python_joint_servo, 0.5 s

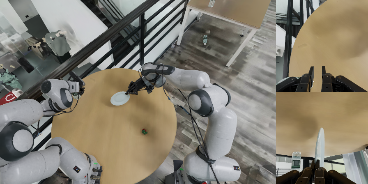R joints -3 40 35 -102 46 131 67, 510 117 168, -30 76 -58, -95 -30 9, 5. L joints -33 -23 50 -159 -5 173 67, 492 441 242, 54 -14 -83, -62 -74 -27, 20. Camera -107 -12 1194, 52 4 -85, 6 -100 -1
right.servo_j([-0.048, 0.695, 0.617, -1.784, 0.796, 2.280, 1.171])
right.gripper.move(0.005)
left.servo_j([-0.574, -0.398, 0.868, -2.778, -0.092, 3.015, 1.176])
left.gripper.move(0.020)

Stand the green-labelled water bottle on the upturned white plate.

right.servo_j([-0.074, 0.628, 0.702, -1.917, 0.866, 2.414, 0.771])
right.gripper.move(0.000)
left.servo_j([-0.801, -0.665, 1.377, -2.801, -0.140, 3.122, 1.453])
left.gripper.move(0.050)
